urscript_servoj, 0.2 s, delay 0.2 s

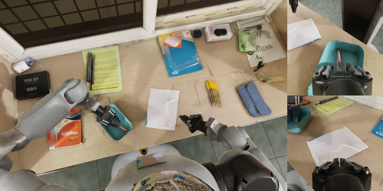R joints -126 56 45 130 9 -22 -30, 239 -209 54, 55 45 -71, 63 -77 0, 5. L joints 12 -38 56 -93 -14 -11 72, 279 106 33, -46 -44 -77, -70 72 0, 30. Camera 111 15 1050, 27 -7 -96, -23 -97 1
servoj([-2.1919, 0.9705, 0.7802, 2.2772, 0.1537, -0.3905, -0.5172]) # right
rq_move(244) # right
servoj([0.2160, -0.6699, 0.9807, -1.6309, -0.2380, -0.1913, 1.2612]) # left
rq_move(179) # left

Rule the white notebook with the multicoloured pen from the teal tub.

rq_move(245) # right
servoj([0.1876, -0.6819, 1.0467, -1.6185, -0.2460, -0.2025, 1.2212]) # left
rq_move(180) # left
